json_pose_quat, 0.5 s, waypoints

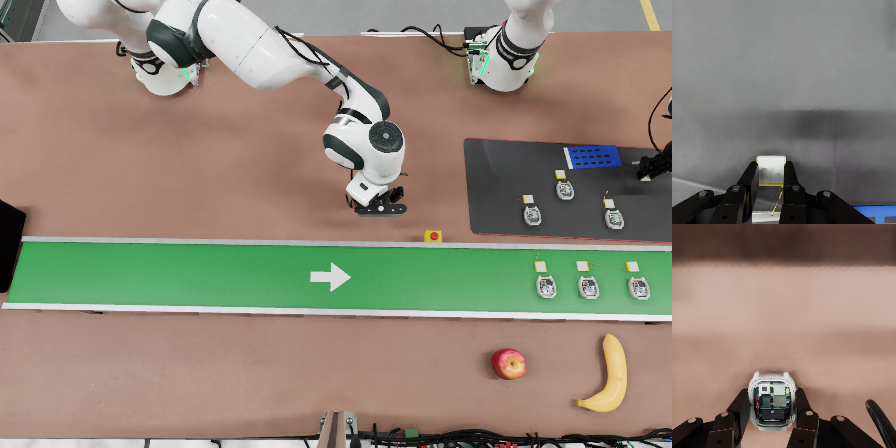R 434 115 15, 1 1 -100, 2 -100 -1, 41. L 346 887 17, 0 0 -100, 1 -100 0, 24. Camera 859 22 1055, -33 -1 -94, 0 100 -2
{"right": {"position": [0.434, 0.115, 0.015], "rotation": [0.003, -1.000, -0.010, -0.006], "gripper": 0.041}, "left": {"position": [0.346, 0.887, 0.017], "rotation": [0.002, -1.000, -0.007, 0.001], "gripper": 0.024}}

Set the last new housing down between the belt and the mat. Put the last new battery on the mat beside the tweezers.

{"right": {"position": [0.432, 0.113, 0.018], "rotation": [0.001, -1.000, -0.012, 0.001], "gripper": 0.002}, "left": {"position": [0.347, 0.886, 0.019], "rotation": [-0.002, -1.000, -0.006, 0.002], "gripper": 0.000}}
